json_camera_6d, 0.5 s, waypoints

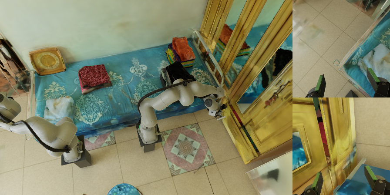R 737 131 1945, 60 26 76, -75 51 43, 88. L -1052 96 1485, -44 27 86, 45 -76 47, 88. Camera 2207, 0 -52 -85
{"right": {"position": [0.737, 0.131, 1.945], "rotation": [0.275, 0.823, -0.497, -0.750, 0.507, 0.425], "gripper": 0.088}, "left": {"position": [-1.052, 0.096, 1.485], "rotation": [-0.778, -0.589, -0.219, 0.445, -0.763, 0.470], "gripper": 0.088}}

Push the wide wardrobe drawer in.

{"done": true}
